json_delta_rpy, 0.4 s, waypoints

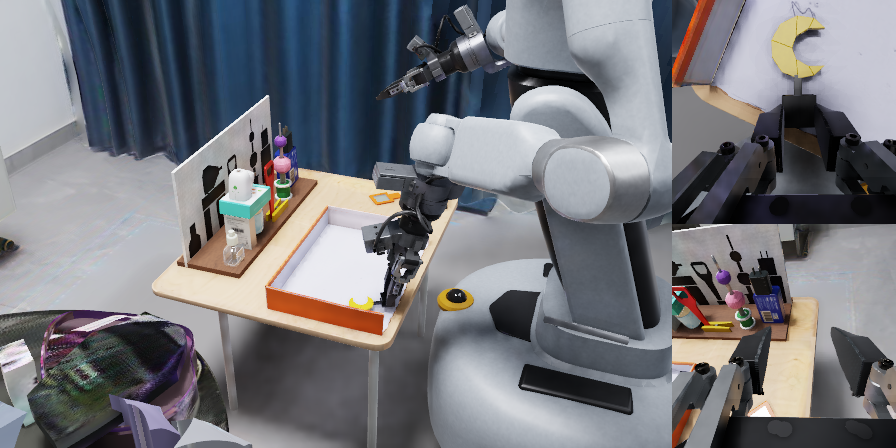R 382 -287 212, 85 20 -49, 14 -98 -15, 48. L 220 167 24, 23 12 -96, 46 -89 0, 24. Camera -54 1102 756, 32 -80 -51, -93 -36 -1

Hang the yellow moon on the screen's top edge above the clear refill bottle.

{"right": {"position": {"x": -14.9, "y": 124.4, "z": 16.3}, "rotation": {"roll": 24.3, "pitch": 10.0, "yaw": 11.9}, "grip": 0.24}, "left": {"position": {"x": 62.3, "y": -62.0, "z": 115.7}, "rotation": {"roll": -9.4, "pitch": -10.7, "yaw": -18.8}, "grip": 0.13}}
